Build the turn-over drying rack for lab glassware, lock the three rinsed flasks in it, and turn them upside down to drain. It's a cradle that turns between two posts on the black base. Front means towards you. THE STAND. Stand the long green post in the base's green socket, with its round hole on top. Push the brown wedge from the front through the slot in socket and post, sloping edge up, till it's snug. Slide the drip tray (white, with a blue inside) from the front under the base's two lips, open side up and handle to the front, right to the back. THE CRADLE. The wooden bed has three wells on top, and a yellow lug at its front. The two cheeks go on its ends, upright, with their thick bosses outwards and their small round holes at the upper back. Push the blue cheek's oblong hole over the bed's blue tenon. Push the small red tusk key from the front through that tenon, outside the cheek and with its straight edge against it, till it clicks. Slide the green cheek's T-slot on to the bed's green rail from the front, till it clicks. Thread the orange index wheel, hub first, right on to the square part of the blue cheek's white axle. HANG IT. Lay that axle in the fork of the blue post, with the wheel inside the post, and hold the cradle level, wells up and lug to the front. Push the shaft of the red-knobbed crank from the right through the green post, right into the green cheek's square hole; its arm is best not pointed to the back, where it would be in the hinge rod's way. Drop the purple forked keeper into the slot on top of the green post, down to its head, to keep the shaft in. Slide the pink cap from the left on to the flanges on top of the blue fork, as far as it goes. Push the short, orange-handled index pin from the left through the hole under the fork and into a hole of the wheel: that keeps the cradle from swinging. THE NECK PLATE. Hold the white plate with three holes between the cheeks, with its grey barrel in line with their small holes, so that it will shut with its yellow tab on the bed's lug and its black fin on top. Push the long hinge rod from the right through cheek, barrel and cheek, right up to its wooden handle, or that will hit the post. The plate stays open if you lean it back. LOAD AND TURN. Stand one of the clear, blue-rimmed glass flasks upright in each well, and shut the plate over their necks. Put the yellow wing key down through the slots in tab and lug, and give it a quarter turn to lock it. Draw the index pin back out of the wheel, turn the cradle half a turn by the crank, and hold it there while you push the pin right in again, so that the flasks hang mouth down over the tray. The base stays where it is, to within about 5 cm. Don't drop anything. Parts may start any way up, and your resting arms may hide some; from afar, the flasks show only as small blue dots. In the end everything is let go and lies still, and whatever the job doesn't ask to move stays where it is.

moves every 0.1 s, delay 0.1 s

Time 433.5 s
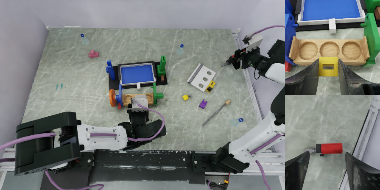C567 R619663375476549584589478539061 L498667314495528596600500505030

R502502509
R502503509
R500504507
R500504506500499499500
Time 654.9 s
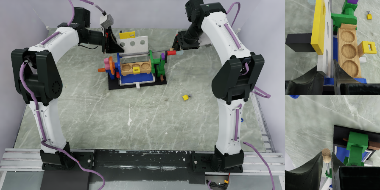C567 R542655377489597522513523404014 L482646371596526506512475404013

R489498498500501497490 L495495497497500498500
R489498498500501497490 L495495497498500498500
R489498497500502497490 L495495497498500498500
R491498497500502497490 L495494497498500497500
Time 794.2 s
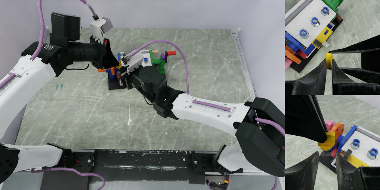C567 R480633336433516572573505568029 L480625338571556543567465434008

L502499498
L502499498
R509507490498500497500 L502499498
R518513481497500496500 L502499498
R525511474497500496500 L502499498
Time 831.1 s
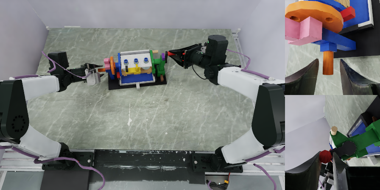C567 R535644365444543571511589455019 L456662352583538542509564424036

L499501504
L499501504
L499501503
L499501503
L499500503
L499500503
L499500503
L499500503
L499500503
L499500503
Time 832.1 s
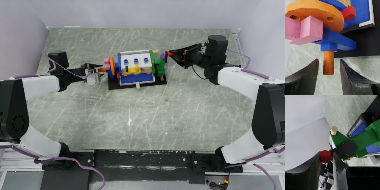C567 R535644365444543571511589455019 L456662353583538542510564424036

L500500503
hold
hold
hold
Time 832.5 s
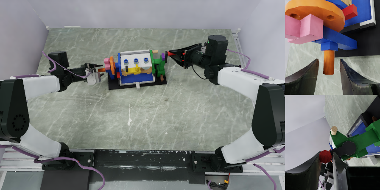C567 R535644365444543571511589455019 L456662353582538543510564424036

hold
hold
hold
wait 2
L500500499500500500465
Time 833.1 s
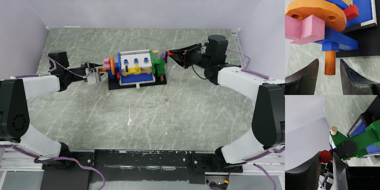C567 R535644365444543571511589455019 L456662354582538543510564424036

L500500499500500500465
L500500499500500500476
L499498501502501501485
L499499501501501501485
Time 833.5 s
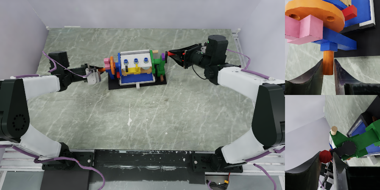C567 R535644365444543571511589455019 L456662353582538542510563423016

L499499501501501501485
L499498501
L500499500
L500498501
L500499500
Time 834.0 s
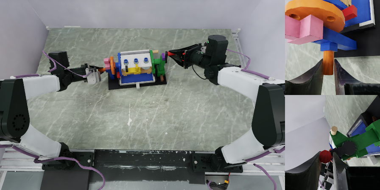C567 R535644365444543571511589455019 L456662353582538542510563423016

L500498501
L499499501
L499499500
L500498501
L500499500
L499499500
L499499501
L499498501
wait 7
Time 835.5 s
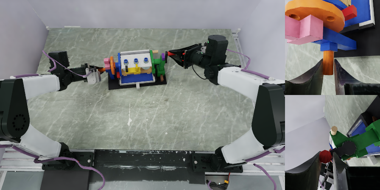C567 R535644365444543571511589455019 L456662353582539542510563423016

hold
L495498500502500499508
L492498499
L490497499
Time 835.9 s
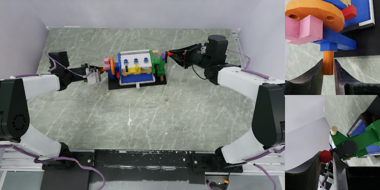C567 R535644365444543571511589455019 L456662353582539542509563423016

L491497498
L488498498
L487498498
L488499498499498498500
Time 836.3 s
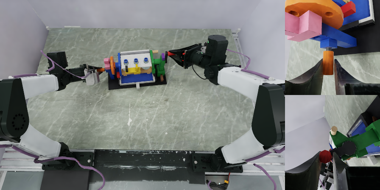C567 R535644365444543571511589455019 L454662353582538542508565424017

L491499498498499499500
L493500497
L494500497
L495500497
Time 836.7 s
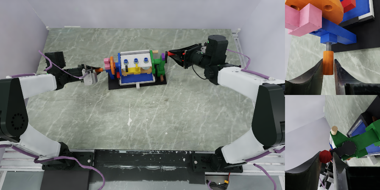C567 R535644365444543571511589455019 L453662353582539542508565424017

L495500497497499498500
L495500497497498498500
L495500497497498498500
L495500498498498498500
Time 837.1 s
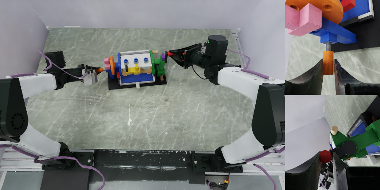C567 R535644365444543571511589455019 L453662353582539541507565424017

L495500498498498498500
L495500498498498498500
L495500497498498498500
L495500498498498498500
L496500498498499498500
L497500498
L498500498
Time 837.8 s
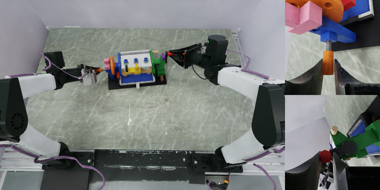C567 R535644365444543571511589455019 L452662353582539542508564424017

L498500498
L499500498
L499500498
L499500498
L499500498
L499500498
L499500498
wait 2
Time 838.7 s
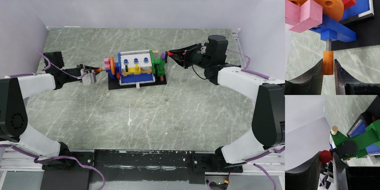C567 R535644365444543571511589455019 L451662353582539542509564424017

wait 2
R500503497499500499500
R500506494498500499500
R501511487496499499500
R503516482494500499500
R504520478493500498500
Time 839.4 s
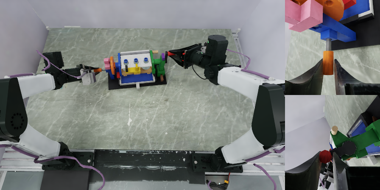C567 R535644365444543571511589455019 L451662353582538542509563423017

R504522476492500498500
R504525477491500498500
R505527477491500498500
R505529477491500497500
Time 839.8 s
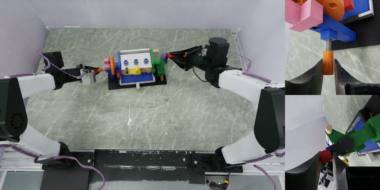C567 R536644362444543571511589455019 L451662353582538542509563423017

R505530477490501497500
R504530479490500497500
R504530480490501497500
R505531480490501497500
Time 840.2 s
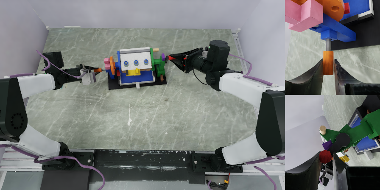C567 R536644360444542571511589455019 L451662353582538542509563423017

R504531479491501497500
R505531479491501498500
R504529481491501498500
R504527484491501498500
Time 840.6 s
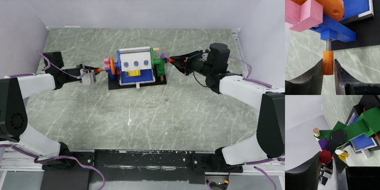C567 R536646358444542571511589456019 L451662353582538542509563423017

R503526486491501497500
R503525486491501498500
R503525486491501498500
R503525486491501498500
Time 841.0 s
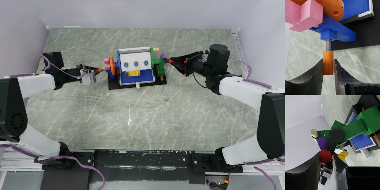C567 R536646358444542571511589456019 L451662353582538542509563423017

R503525486490501497500
R503525486490501497500
R503524488491501498500
R503522489491501498500
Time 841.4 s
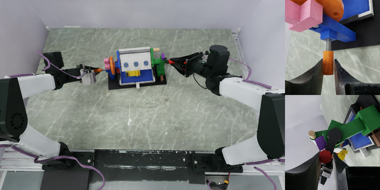C567 R536647357444543571511589455019 L451662353582538542509563423017

R503522489491501498500
R503522490492501498500
R503521490492501498500
R503522488493501498500
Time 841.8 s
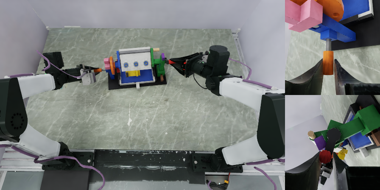C567 R536647357444543571511589455019 L451662353582538542509563423017

R503523486495500499500
R504525484497500499500
R503525485500500500500
R503521490
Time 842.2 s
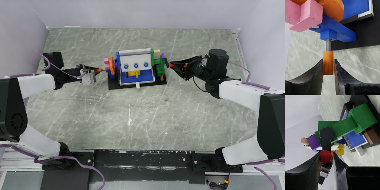C567 R537651354444544570511588454019 L451662353582538542509563423017

R501518494
R501519495
R500521496
R500522497
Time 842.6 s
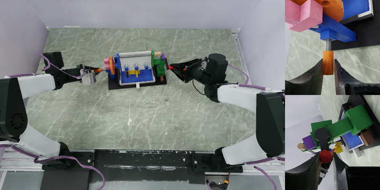C567 R537653353444541572510590457019 L451662352582538542509563423017

R499522497
R499522497498500500500
R499520499
R500519501
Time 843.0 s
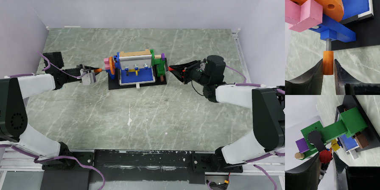C567 R537656354444542572510589456019 L451662352582538542509563423017

R500518502
R500514501
R500510500
R501508499
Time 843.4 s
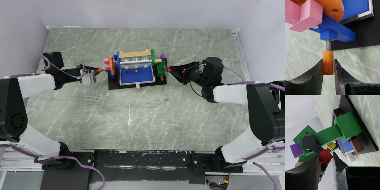C567 R537659354445542572510589456019 L451662352582538542509563423017

R500507499
R500507499
R500507499
R501507499
R500508499
R500507499
R500507498
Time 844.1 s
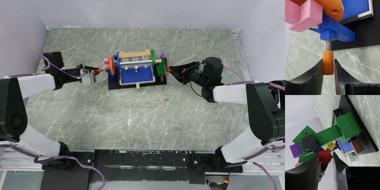C567 R537660355445541572510589456019 L451662352582538542509563423017

R500506498
R500506498
R500506498
R500506498
R500506498
R500506498
R500506498
R500506498
R500506498
R500506498
R500506498
R500506498
R500506498
